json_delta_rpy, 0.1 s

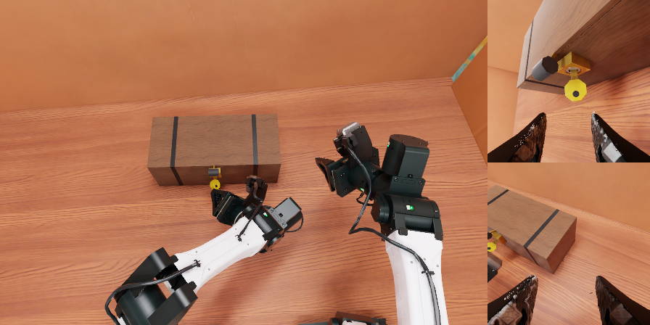R 359 -244 280, 74 36 -57, 44 -90 -1, 50. L 345 5 129, 74 50 -44, -6 -61 -79, 45. Camera 62 -36 909, 43 -3 -90, -9 -100 -1

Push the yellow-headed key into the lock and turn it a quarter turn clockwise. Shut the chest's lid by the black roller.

{"left": {"position": {"x": -2.8, "y": 0.8, "z": 0.7}, "rotation": {"roll": 0.3, "pitch": 0.1, "yaw": 0.2}, "grip": 0.48}}
